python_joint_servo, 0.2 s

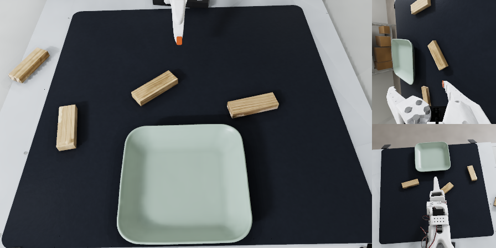R joints -8 -73 83 36 6, 175 24 61, 68 9 -72, -71 -17 -69, 72. Camera 495 96 327, -55 -12 -83, -17 99 -3
arm.servo_j([-0.138, -1.268, 1.450, 0.629, 0.113])
arm.gripper.move(0.072)

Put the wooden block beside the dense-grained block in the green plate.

arm.servo_j([-0.097, -0.956, 1.297, 0.583, 0.267])
arm.gripper.move(0.037)
